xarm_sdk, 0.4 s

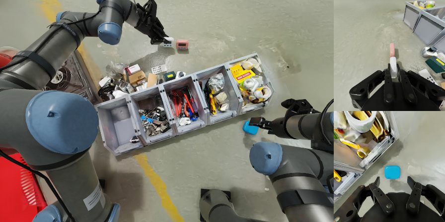R 378 -471 70, 0 0 -100, -35 -94 0, 84. L 804 -19 62, 0 -71 -71, -100 1 0, 20. Camera 348 -75 653, 13 4 -99, 7 -100 -4
right.set_servo_cartesian([377.7, -471.4, 70.2, -179.9, 0.1, -20.7])
right.set_gripper_position(811)
left.set_servo_cartesian([803.6, -19.4, 62.0, -180.0, -45.2, -90.3])
left.set_gripper_position(190)

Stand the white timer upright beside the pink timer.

right.set_servo_cartesian([378.1, -471.5, 20.3, -179.9, 0.1, -19.9])
right.set_gripper_position(813)
left.set_servo_cartesian([803.3, -28.4, 49.6, -179.5, -45.1, -90.2])
left.set_gripper_position(0)
